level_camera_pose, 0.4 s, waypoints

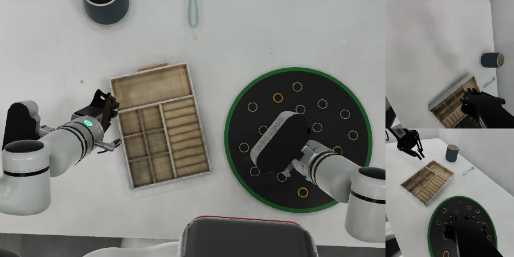R 154 991 189, -21 88 42, 66 -19 72, 25. L -145 969 232, 25 87 42, 24 -48 84, 9. Camera 1067, 0 98 20, 100 0 0
R538748297479588542566481572025 L464742308525587542524452584009

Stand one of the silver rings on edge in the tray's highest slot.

R529754294492599514549492587024 L474741303508598519499481598009
